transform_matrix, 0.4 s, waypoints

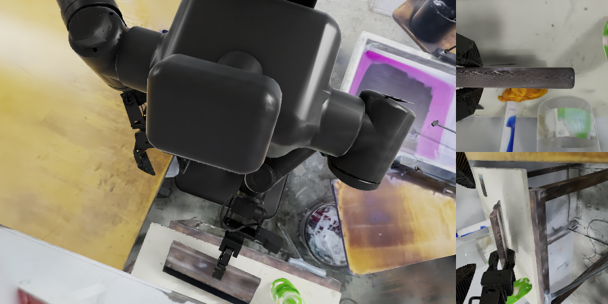R 151 -138 163, 66 47 -58, -32 88 35, 94. L 367 76 59, 82 -6 -56, 56 -4 83, 22. Camera 192 50 990, -20 -7 -98, -33 95 0
right matrix: -0.679 -0.318 0.662 0.151 0.047 0.881 0.471 -0.138 -0.733 0.351 -0.583 0.163; gripper: 0.094
left matrix: 0.073 0.561 0.824 0.367 0.997 -0.039 -0.062 0.076 -0.003 0.827 -0.563 0.059; gripper: 0.022

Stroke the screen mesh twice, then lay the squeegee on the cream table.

right matrix: -0.680 -0.317 0.661 0.151 0.046 0.881 0.470 -0.138 -0.732 0.350 -0.585 0.163; gripper: 0.095
left matrix: 0.072 0.493 0.867 0.383 0.997 -0.035 -0.063 0.073 -0.001 0.869 -0.495 0.040; gripper: 0.000
